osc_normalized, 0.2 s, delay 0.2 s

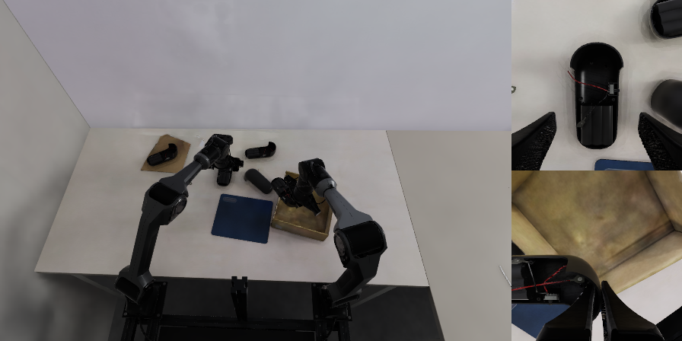R 292 -195 138, 2 4 -100, -80 -60 -4, 5. L 474 84 79, 27 -1 -96, -8 -100 -1, 80. Camera -166 -36 1053, 54 -1 -84, 2 -100 2

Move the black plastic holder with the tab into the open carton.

[0.000, -0.169, -0.002, 0.016, 0.016, -0.396, 1.00, 0.000, 0.000, 0.000, 0.000, 0.000, 0.000, -0.61]
